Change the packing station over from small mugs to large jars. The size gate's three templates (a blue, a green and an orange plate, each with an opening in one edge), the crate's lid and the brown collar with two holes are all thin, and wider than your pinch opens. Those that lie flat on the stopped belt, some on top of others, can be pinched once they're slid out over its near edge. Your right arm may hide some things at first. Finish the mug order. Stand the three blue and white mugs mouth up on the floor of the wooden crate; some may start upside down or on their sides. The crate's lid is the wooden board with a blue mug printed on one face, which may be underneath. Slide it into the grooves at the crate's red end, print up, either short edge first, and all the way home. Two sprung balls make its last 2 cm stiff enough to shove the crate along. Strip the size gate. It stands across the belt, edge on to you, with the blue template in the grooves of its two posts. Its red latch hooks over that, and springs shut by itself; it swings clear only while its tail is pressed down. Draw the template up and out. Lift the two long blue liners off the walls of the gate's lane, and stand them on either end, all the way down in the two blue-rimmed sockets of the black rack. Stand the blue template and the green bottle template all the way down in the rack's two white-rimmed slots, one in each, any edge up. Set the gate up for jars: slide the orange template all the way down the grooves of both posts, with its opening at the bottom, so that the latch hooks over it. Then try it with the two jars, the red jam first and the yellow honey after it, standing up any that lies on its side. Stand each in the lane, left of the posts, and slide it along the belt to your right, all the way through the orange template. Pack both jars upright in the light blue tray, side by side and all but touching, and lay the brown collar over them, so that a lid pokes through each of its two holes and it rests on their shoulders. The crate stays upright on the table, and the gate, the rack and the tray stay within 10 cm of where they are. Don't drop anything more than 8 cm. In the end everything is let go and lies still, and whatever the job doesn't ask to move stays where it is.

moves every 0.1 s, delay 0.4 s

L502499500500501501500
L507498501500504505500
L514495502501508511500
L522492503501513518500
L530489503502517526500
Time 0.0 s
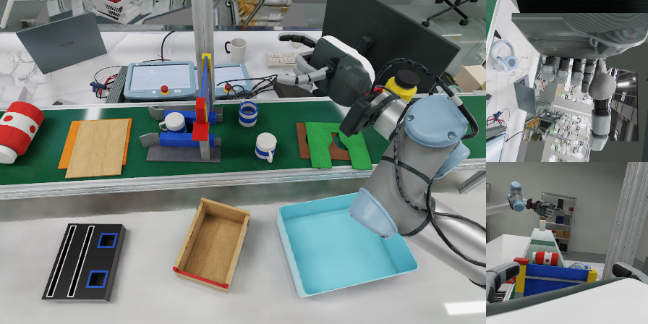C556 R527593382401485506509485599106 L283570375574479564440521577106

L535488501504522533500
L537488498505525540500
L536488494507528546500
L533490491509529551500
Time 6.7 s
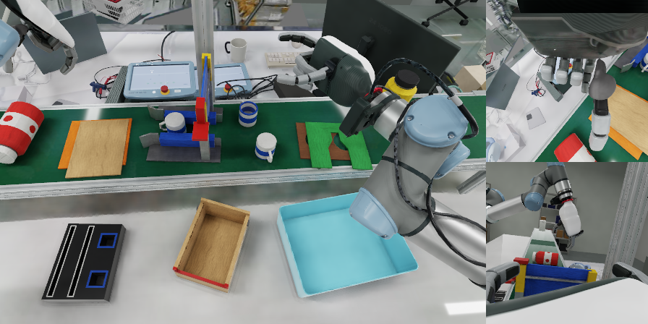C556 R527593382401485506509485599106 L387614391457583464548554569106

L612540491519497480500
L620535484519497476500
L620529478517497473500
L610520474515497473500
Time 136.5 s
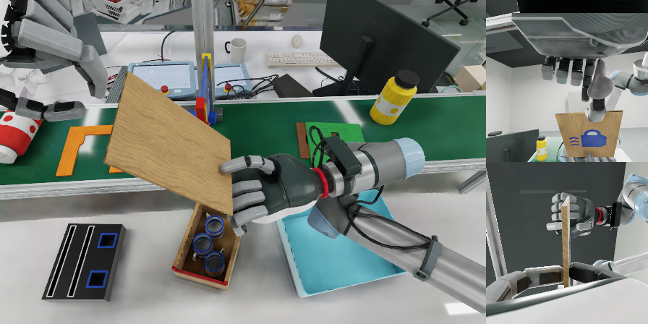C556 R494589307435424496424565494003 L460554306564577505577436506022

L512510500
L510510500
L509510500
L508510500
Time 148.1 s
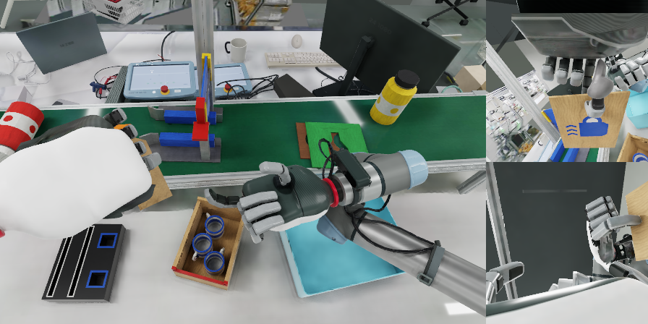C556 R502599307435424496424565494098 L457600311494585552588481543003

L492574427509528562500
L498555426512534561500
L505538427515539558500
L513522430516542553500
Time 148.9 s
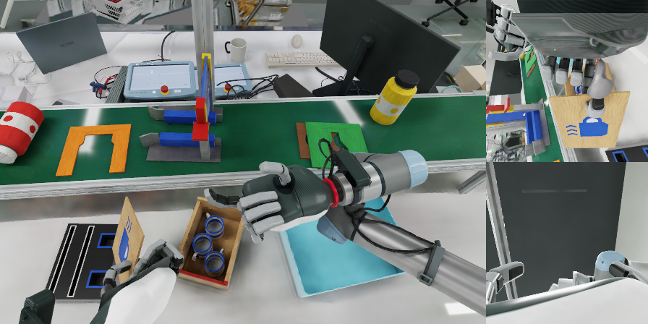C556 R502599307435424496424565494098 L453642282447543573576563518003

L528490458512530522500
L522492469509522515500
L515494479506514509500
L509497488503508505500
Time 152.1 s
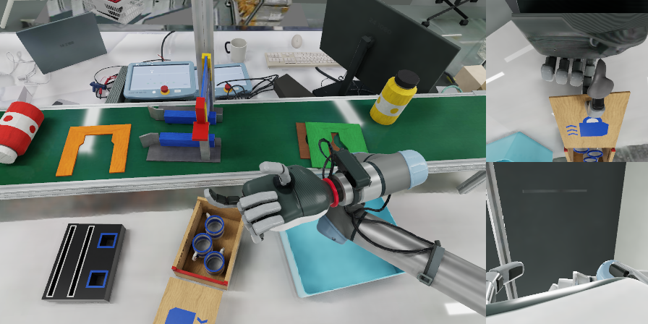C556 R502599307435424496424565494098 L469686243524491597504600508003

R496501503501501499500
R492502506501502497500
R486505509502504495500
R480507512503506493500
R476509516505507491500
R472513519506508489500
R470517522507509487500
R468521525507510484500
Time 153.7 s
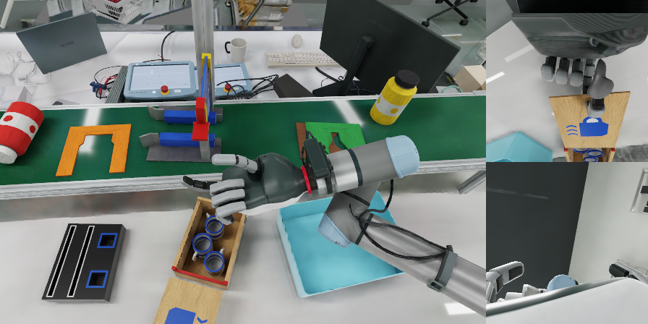C556 R486610319417444501445582514098 L469686243524492597504600508003

R504552514506503474500
R510552511505501474500
R515551507504500475500
R519548503503499475500
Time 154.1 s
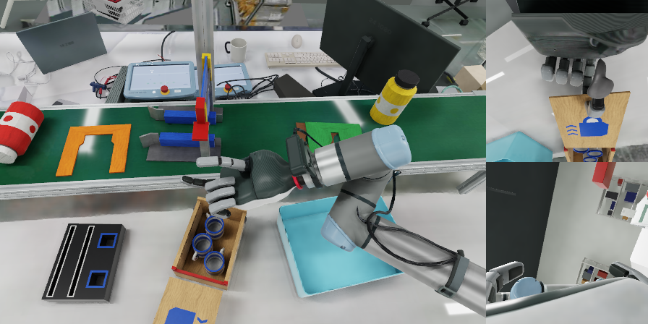C556 R482622326406465503466591523098 L469686243524492597504600508003

R523545500502499477500
R525541498501498479500
R526536496500498481500
R525531494499498483500
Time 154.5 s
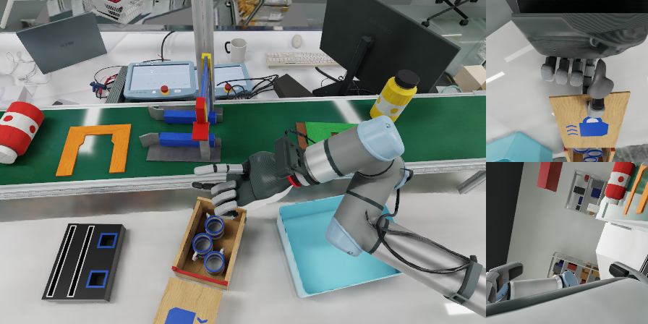C556 R483633328401483503484595526098 L469686243524492597504600508003

R522526494499498486500
R519520494499499489500
R514514496499499492500
R510508497500499495500
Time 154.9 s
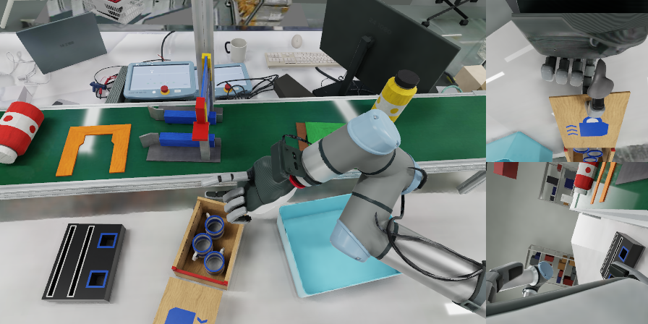C556 R489644328400501502502596527098 L469686243524492597504600508003

R506505498500499497500
R503502499
hold
hold
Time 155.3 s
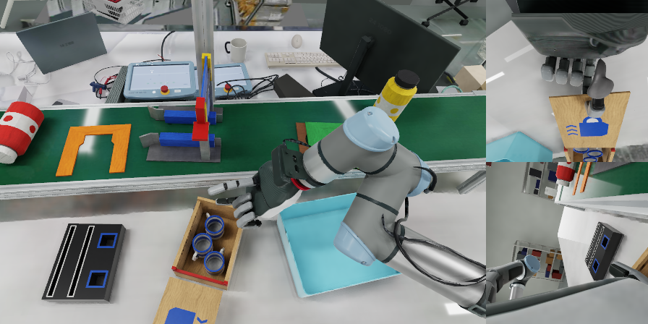C556 R493649326401511501511596526098 L469686243524492597504600508003

hold
hold
hold
R499501502502500499500
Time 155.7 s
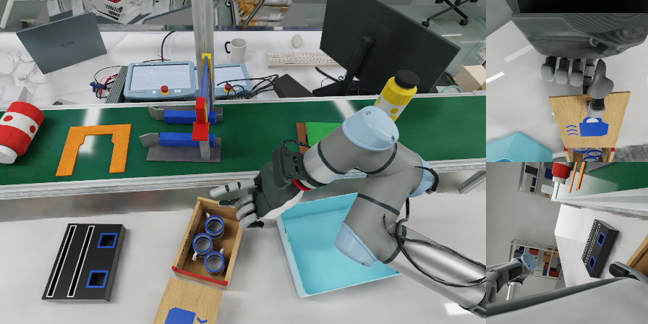C556 R494650326401513500513596526098 L469686243524492597504600508003

R495507506505500495500
R491516511511499489500
R487525513516497482500
R489531514521494475500
R495533512524491470500
R503531508525488466500
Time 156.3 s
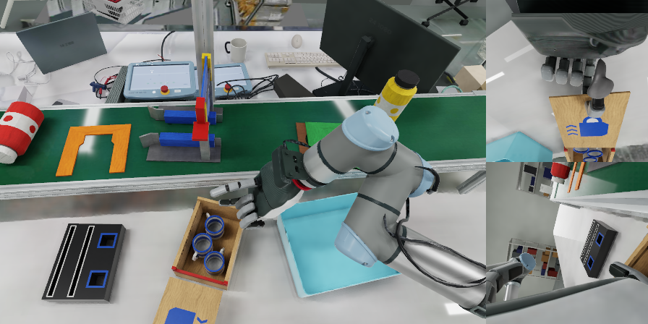C556 R494651327401515500514595527098 L469686243524492597504600508003

R511526503523487465500
R516519500520487467500
R516512498515489474500
R512506497510492482500
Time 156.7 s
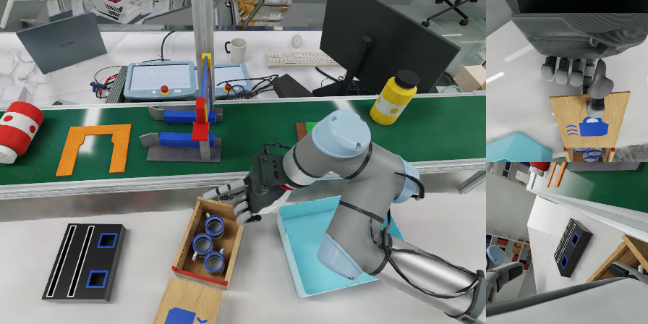C556 R492658331406533500530585543098 L469686243524492597504600508003

R507503498506495489500
R503501498503497494500
R500501498501498497500
R499500498
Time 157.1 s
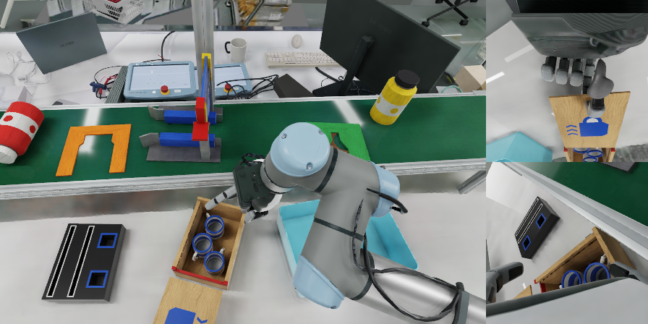C556 R496663331419559499546565561099 L469686243524492597504600508003

R498500499
R498500499
hold
hold
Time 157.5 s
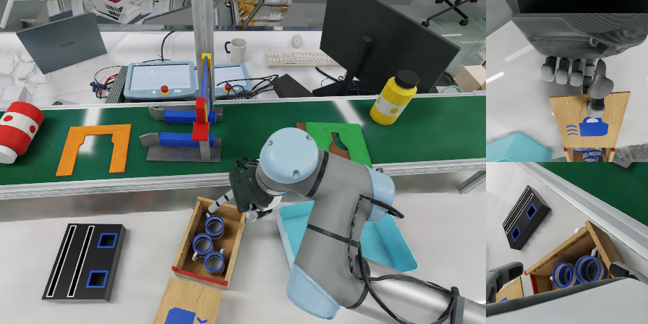C556 R497663331422563499548561563099 L469686243524492597504600508003

hold
hold
hold
hold
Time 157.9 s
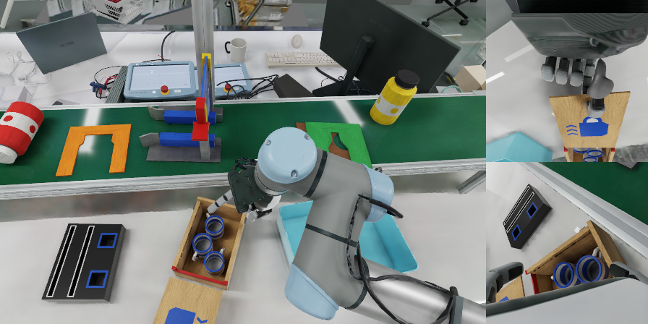C556 R496663331423563498548561564099 L469686243524492597504600508003

hold
R501506501 L501503504
R501512502 L501506508
R502516502 L502508509500501500500
R502520502 L502507510
R502522501 L503505510
R502524501 L503503510
R502521501 L502502508
R501521501 L503501509
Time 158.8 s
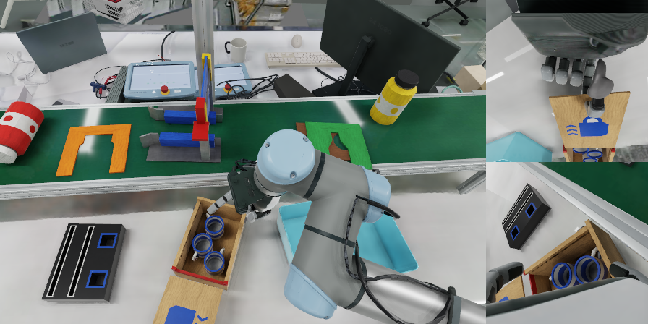C556 R496665331422563498548561563099 L469687245524492597504600508003

R501520501 L503500511
R501517498 L504500512
R500514495 L504500514
R500510495 L505500517
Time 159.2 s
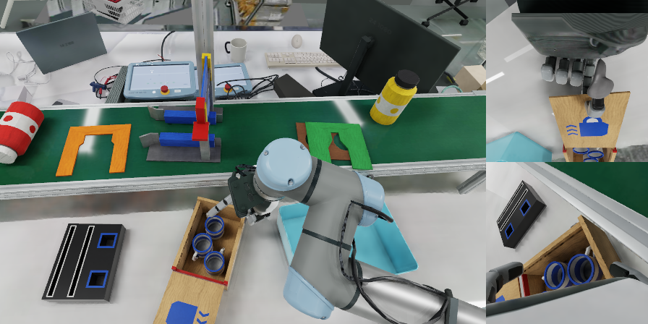C556 R496670331422563498548561563099 L469688247525492597504600508003

R500506496 L505500519
R501504498 L505500516
R500503498 L505500517
R501502499 L505500518
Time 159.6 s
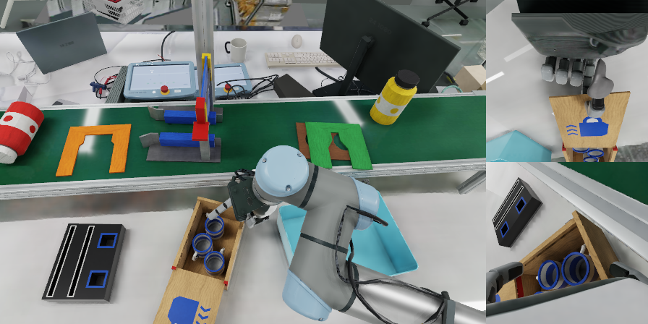C556 R496675331422563498548561563099 L470688250525492597504600508003

L506500520
L506500522
L506500522
L506500523
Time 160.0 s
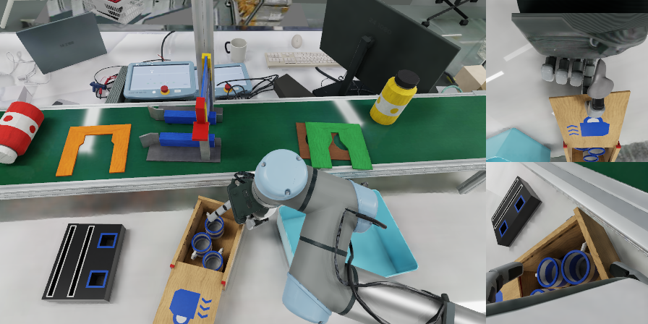C556 R496675330422563498548561563099 L471688254525492597504600508003

L506500524
L507500524
L507500524
L507500524
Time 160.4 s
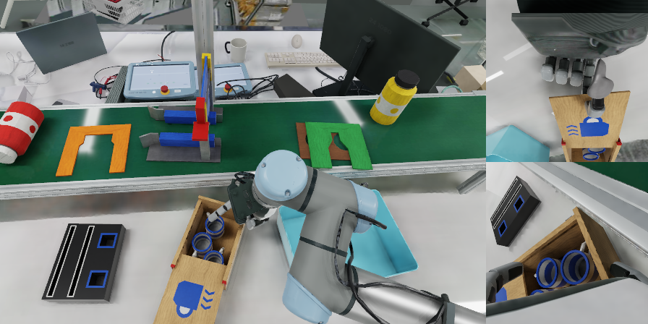C556 R496676330422563498548561564100 L473688260525492597504600508003

L507500524
L507500524
L505500520
L505500519
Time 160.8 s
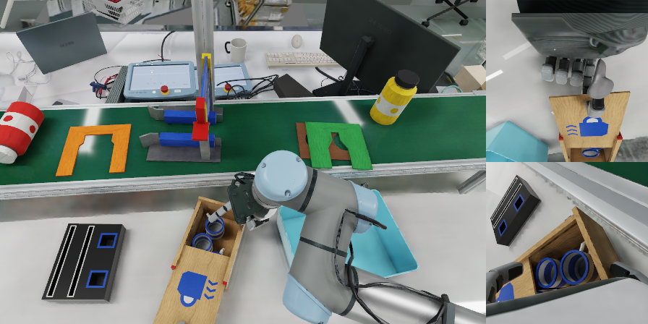C556 R496676330423563498548561563100 L474688265525492597504600508003

L505500518
L505500518
L505500517
L505500516
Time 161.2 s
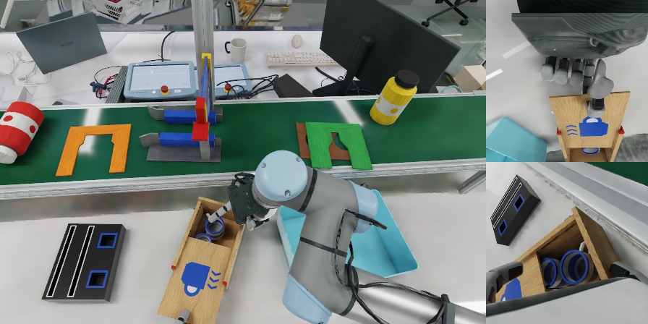C556 R496676330423563498548561563100 L475688270525492597504600508003

L505500515
L504500514
L504500513
L503500511
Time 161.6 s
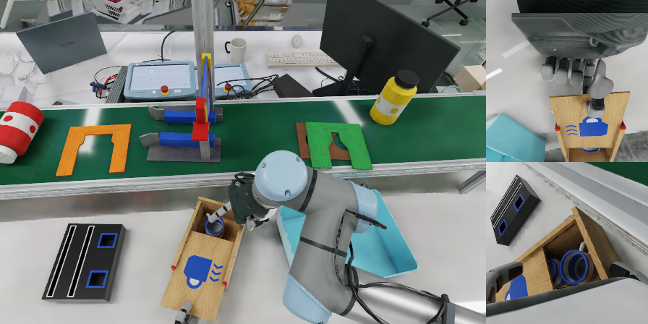C556 R496676330423563498548561563100 L476688275525492597504600508003

L503500510
L503500508
L502500507
L502500507
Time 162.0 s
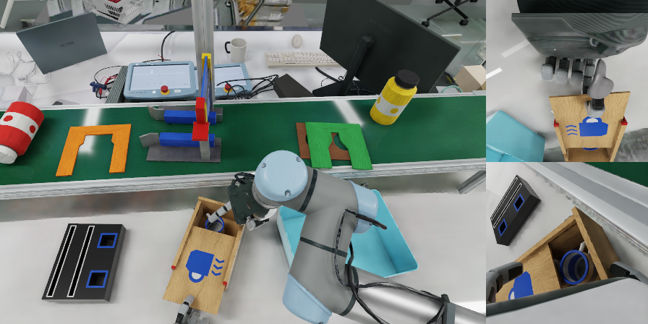C556 R496676330423563498548561563100 L477688278525492597504600508003

L502500506
L502500506
L502500506
L502500505
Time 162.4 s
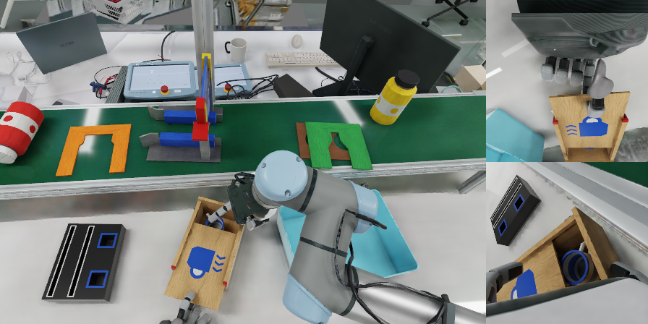C556 R496676330423563498548561563100 L478688280525492597504600508003

L502500505
L502500505
L502500504
L502500504
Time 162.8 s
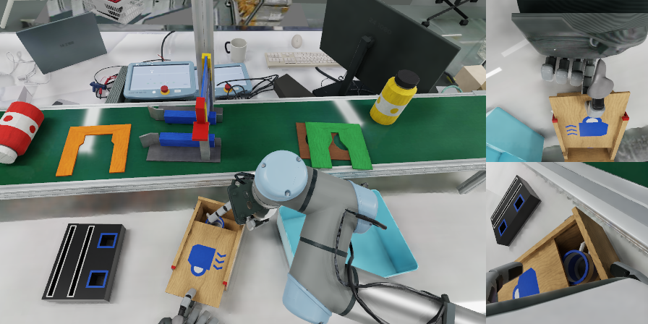C556 R496676330423563498548561563100 L478688281525492597504600508003

L502500504
L502500504
L502500504
L502500504
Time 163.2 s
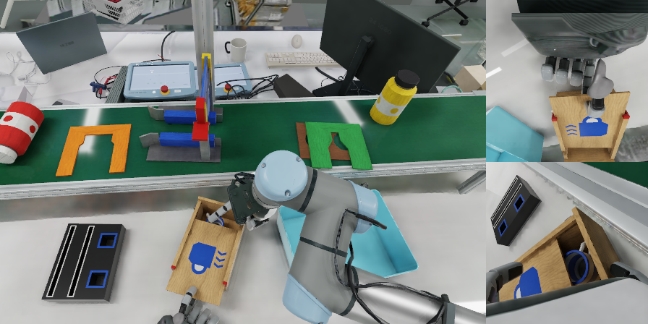C556 R496676330423563498548561563100 L479688283525492597504600508003

L502500504
L502500504
L501500503
L501500502
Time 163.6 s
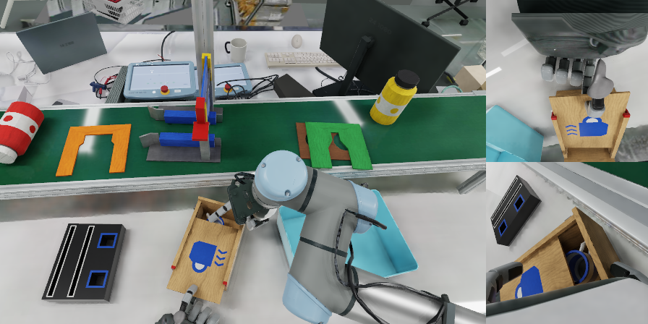C556 R496676330423563498548561563100 L479688284525492597504600508003

hold
hold
hold
L501500500500500500522
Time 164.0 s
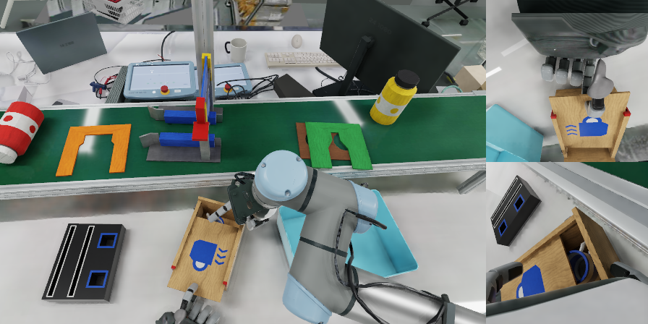C556 R496676330423563498548561563100 L479688284525492597504600508003

L501500500500500500522
L500500500500500500515
L500501500500500500506
hold
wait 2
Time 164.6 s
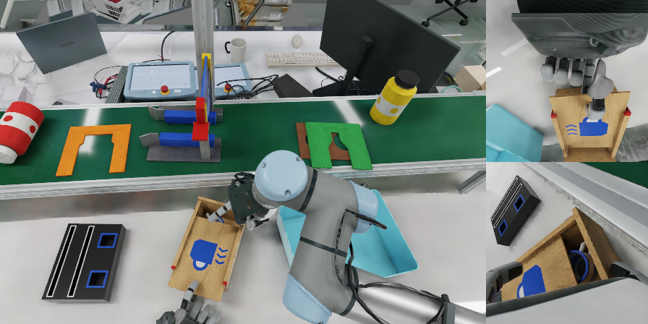C556 R496676330423563498548561563100 L479688285525492597504600508014

L499499494
L497499488
L497499488
L496498484
L495498482
L495498480
L494497479
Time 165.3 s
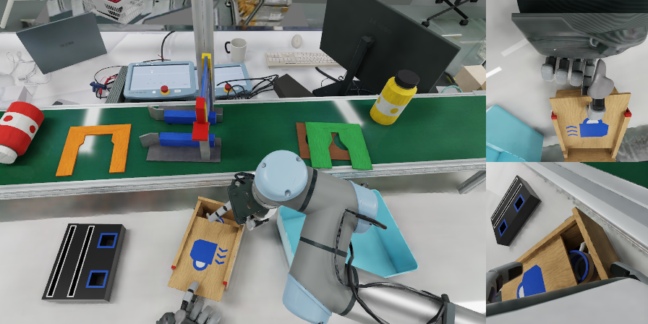C556 R496676330423563498548561563100 L479688283525492597504600508015

L494497478
L497497484497500501496
L500497489493500502500
L504497494487500503492
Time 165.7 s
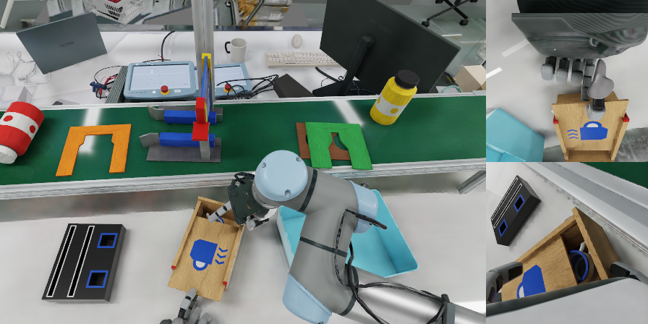C556 R496676330423563498548561563100 L478688280525492597504600508015

L507497497482500505493
L510496499477500506491
L511496500474500507500
L511495500473500507500
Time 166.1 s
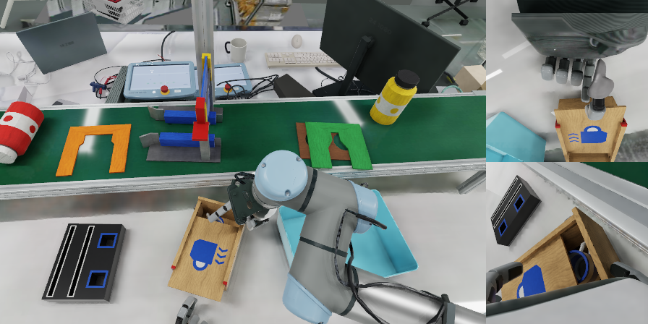C556 R496676330423563498548561563100 L477687276525494597503600505014

L511495500474500507500
L509495499478500506500
L508495499481500505500
L506496504487500504500
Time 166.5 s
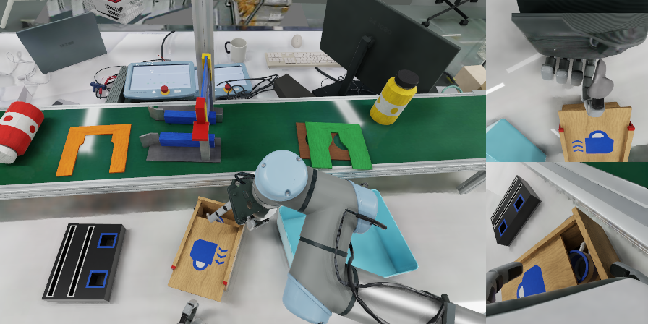C556 R496676330423563498548561563100 L480687275525515596497599485000

L505496509492500502500
L505497514496500501500
L505498517
L504500518
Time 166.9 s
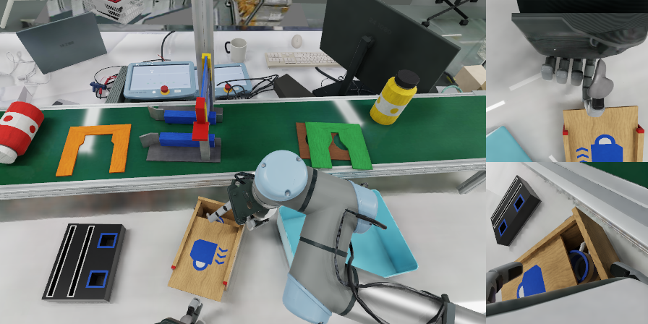C556 R496676330423563498548561563100 L482686275523533591492594468000

L504500518
L504500516
L503500515
L503500513
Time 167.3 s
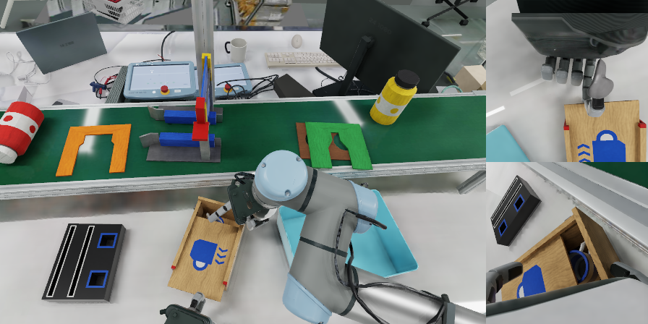C556 R496676330423563498548561563100 L483686278523537590491593464000

L502500513
L502500512
L502500512
L503500512
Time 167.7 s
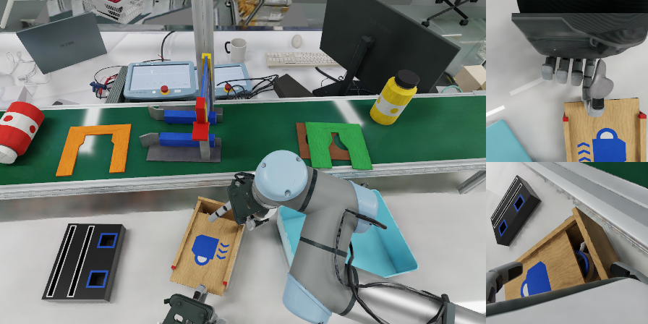C556 R496676330423563498548561563100 L485686282523537590491593464000

L502500512
L502500512
L502500512
L502500512
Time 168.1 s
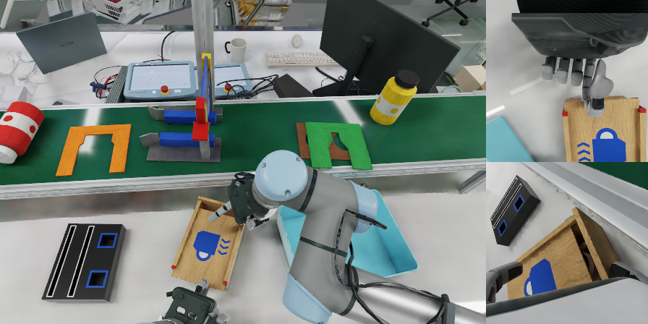C556 R496676330423563498548561564100 L485686285523537590491593464000

L502500512
L501501509
L501501506
L500501504
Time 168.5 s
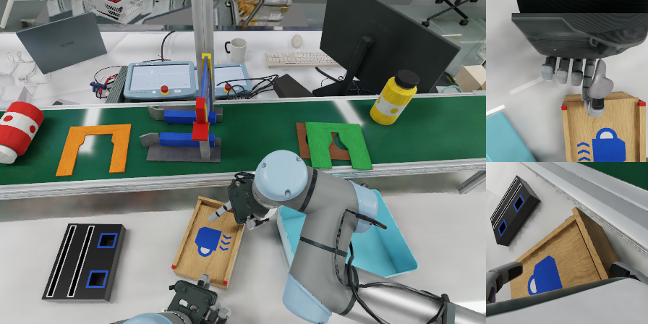C556 R496676330423563498548561564100 L486685288523537590491593464000

L500500500
hold
hold
hold
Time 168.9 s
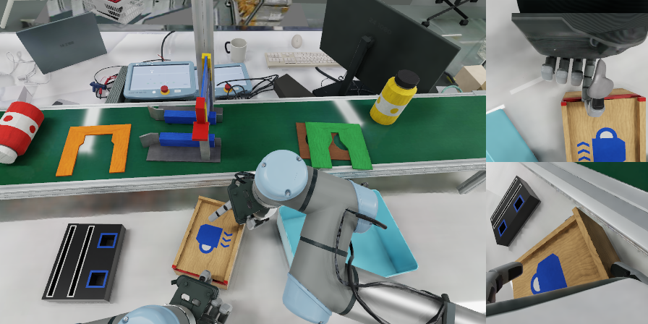C556 R496676330423563498548561564101 L487685289523537590492593464000

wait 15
L499500496
L498500492
L498500492
L497500489
L497500489
L497494489
L497488490
L497486491
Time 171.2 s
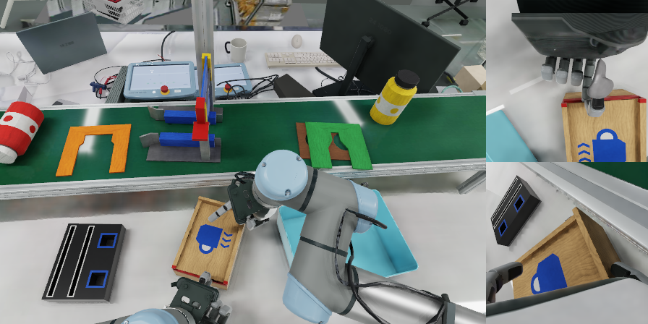C556 R496676330422563498548561563101 L487686288523537590491593464000

L497482492
L497480492
L497479492
L498484494
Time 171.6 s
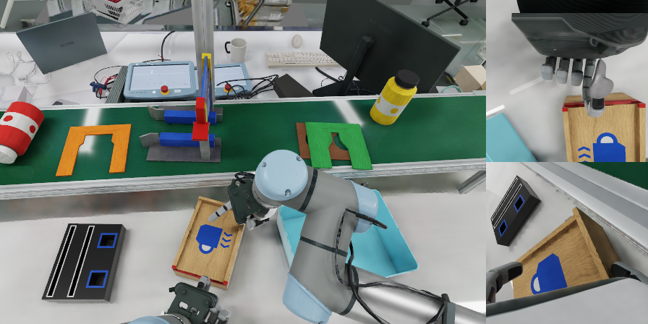C556 R496676330422563498548561563101 L486685286523537590491593464000

L499488496
L500493497
L500496498
L500497499
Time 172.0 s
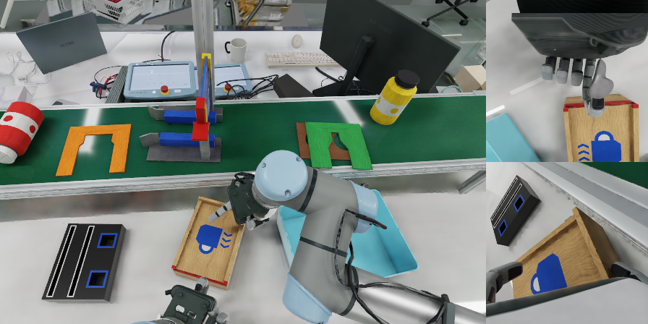C556 R496676330423563498548561563101 L485680284523537590491593464000

L500498499
hold
hold
hold
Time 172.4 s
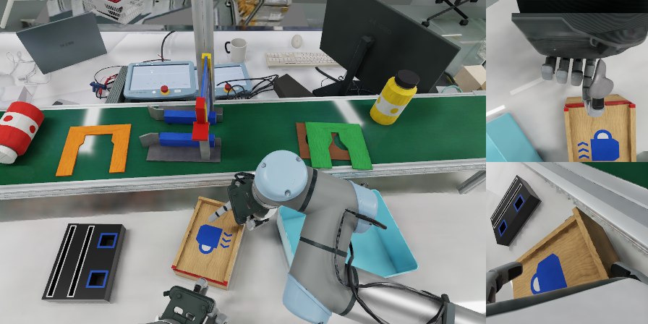C556 R496676330423563498548561563101 L485678283523537590491593464000

hold
hold
hold
R501498503 L500500500500500500525
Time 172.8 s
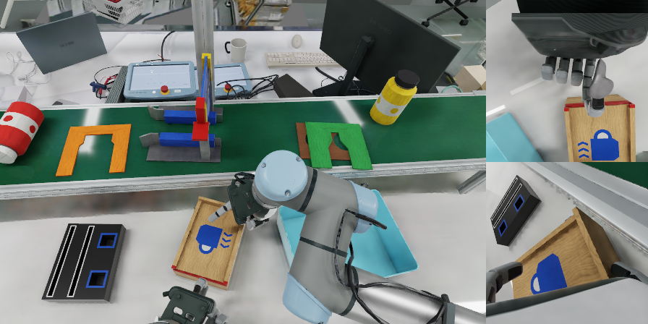C556 R496676330423563498548561563101 L485678283523537590491593464000

R501497505 L500500500500500500525
R501493505 L500500500500500500519
R501489505 L500500500500500500506
R501487505
R501486504
R501485503
R501486503
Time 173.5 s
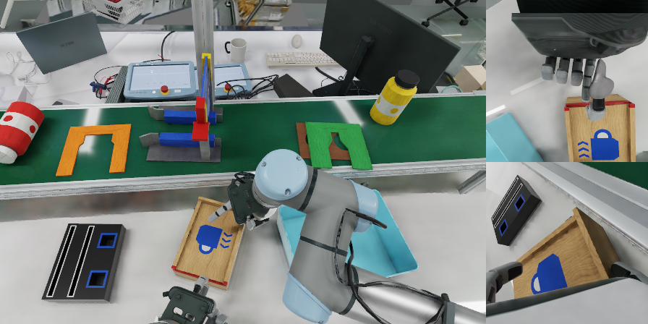C556 R496675330422563497548561563101 L485678283523537590491593464017

R501487502
R501488502
R500489502
R500489502
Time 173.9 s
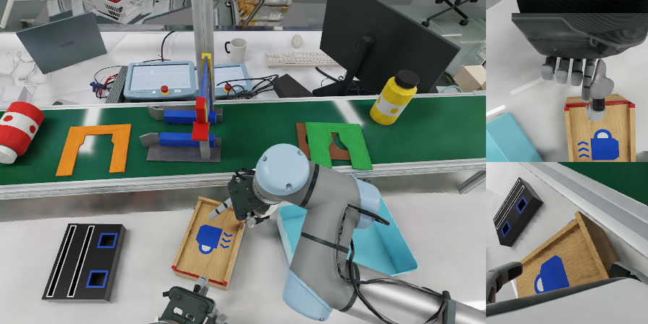C556 R496672331423563497548561563101 L485678283523537590491593464017

R500490502
R500491502
R501492502
R501492502
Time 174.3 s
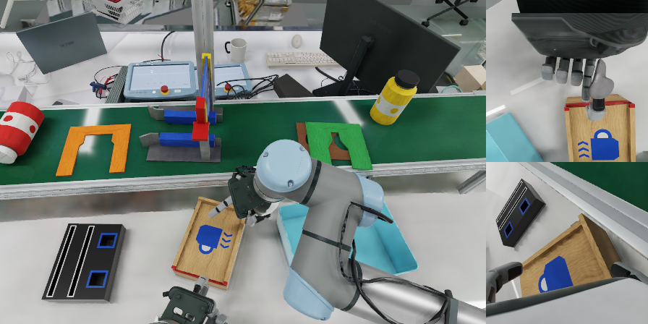C556 R496670331423563497548561563101 L485678283523537590491593464017

R501493502
R500493502
R500493502
R500493503
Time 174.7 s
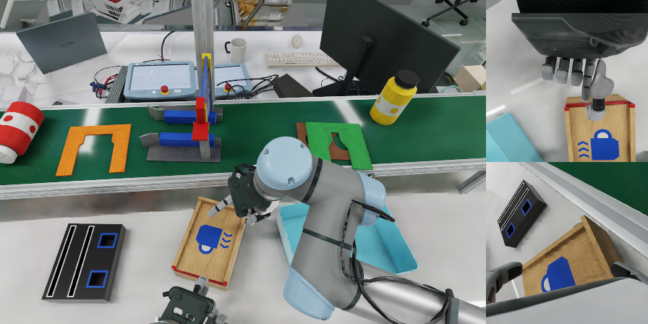C556 R496669331423563497548561563101 L485678283523537590491593464017

R500493503
R501493503
R501493502
R501494502
